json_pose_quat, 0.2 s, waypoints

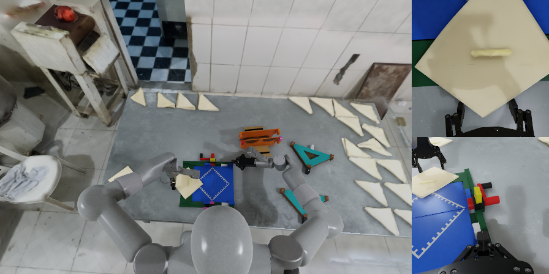R 494 -120 66, 20 90 -38, 98 -22 0, 0. L 399 218 15, 0 0 -100, -100 2 0, 70. Camera 14 45 1227, 49 -1 -87, -1 -100 0
{"right": {"position": [0.494, -0.120, 0.066], "rotation": [0.349, -0.649, -0.518, -0.435], "gripper": 0.000}, "left": {"position": [0.399, 0.218, 0.015], "rotation": [0.001, -0.700, 0.714, 0.002], "gripper": 0.070}}

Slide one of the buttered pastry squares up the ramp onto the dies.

{"left": {"position": [0.397, 0.208, 0.014], "rotation": [-0.001, -0.698, 0.716, 0.001]}}
